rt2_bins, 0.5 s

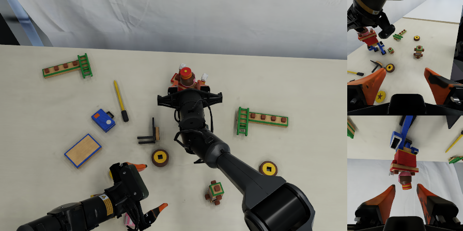R 483 -59 195, 87 6 -49, -8 100 -1, 56. L 210 22 161, 49 -65 -59, -85 -52 -13, 99. Camera -17 -42 989, 46 2 -89, 4 -100 0

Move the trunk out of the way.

0 128 128 128 128 128 128 110 114 138 112 188 107 86 0
